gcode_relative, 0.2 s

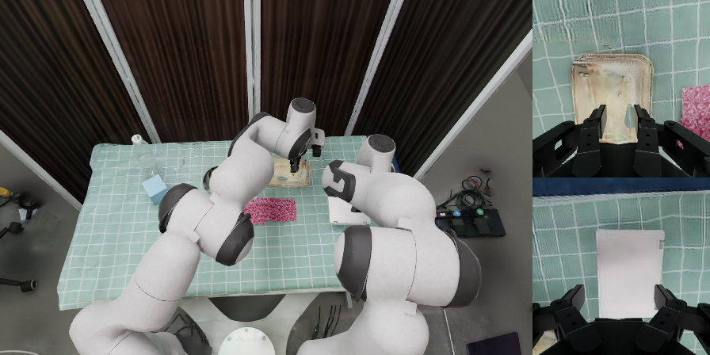R 524 -319 115, 0 0 -100, -100 -6 0, 78. L 661 -116 79, -1 0 -100, -100 -1 1, 32. Camera -17 -49 1189, 49 2 -87, 8 -100 2

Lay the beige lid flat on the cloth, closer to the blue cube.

T1 G91 G1 X-0.1 Y0.1 Z7.4
T2 G91 G1 X0.0 Y0.2 Z-3.6 A0.0 B0.0 C0.0 S31.8
